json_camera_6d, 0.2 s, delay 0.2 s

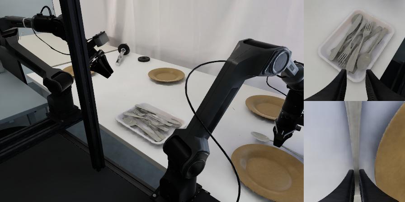R 438 142 716, -3 87 49, -65 35 -67, 6. L -164 -108 782, 67 68 29, -13 49 -86, 25. Camera 510, 0 -87 -49
{"right": {"position": [0.438, 0.142, 0.716], "rotation": [0.758, 0.340, -0.556, -0.651, 0.351, -0.673], "gripper": 0.006}, "left": {"position": [-0.164, -0.108, 0.782], "rotation": [0.728, -0.541, -0.421, -0.133, 0.491, -0.861], "gripper": 0.025}}

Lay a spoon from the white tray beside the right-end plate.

{"right": {"position": [0.443, 0.154, 0.722], "rotation": [0.744, 0.341, -0.575, -0.668, 0.353, -0.655], "gripper": 0.001}, "left": {"position": [-0.164, -0.108, 0.782], "rotation": [0.728, -0.541, -0.421, -0.133, 0.491, -0.861], "gripper": 0.025}}
